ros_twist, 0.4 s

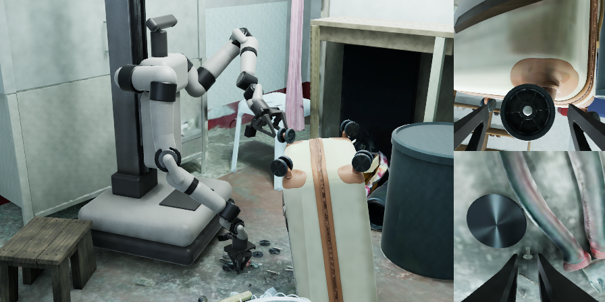R 344 -131 14, -1 -1 -100, 53 85 -1, 18. L 459 -58 526, 73 -37 -58, 36 92 -15, 73. Camera 881 -1712 1081, -33 88 -34, 94 35 0

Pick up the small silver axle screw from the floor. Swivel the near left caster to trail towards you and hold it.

right_twist: {linear: {x: 0.000, y: 0.000, z: 0.000}, angular: {x: 0.00, y: 0.00, z: 0.00}}
right_gripper: {position: 0.018}
left_twist: {linear: {x: -0.001, y: 0.001, z: -0.002}, angular: {x: 0.00, y: 0.00, z: 0.00}}
left_gripper: {position: 0.072}
